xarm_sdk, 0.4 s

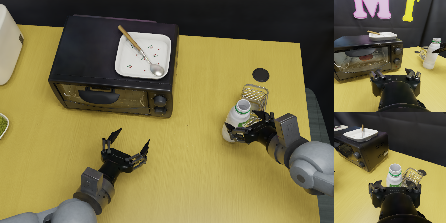R 527 -195 131, 66 38 -64, 50 -86 0, 88. L 451 92 125, 88 -30 -37, -33 -94 0, 84. Camera 94 -28 995, 45 4 -89, 8 -100 0
right.set_servo_cartesian([526.9, -195.5, 131.0, 179.7, -50.1, 30.5])
right.set_gripper_position(736)
left.set_servo_cartesian([451.0, 91.5, 125.3, -179.3, -68.2, -19.8])
left.set_gripper_position(701)

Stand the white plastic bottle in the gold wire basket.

right.set_servo_cartesian([530.1, -195.0, 127.5, 179.4, -50.0, 30.5])
right.set_gripper_position(574)
left.set_servo_cartesian([450.9, 91.6, 125.1, -179.4, -68.3, -19.8])
left.set_gripper_position(707)
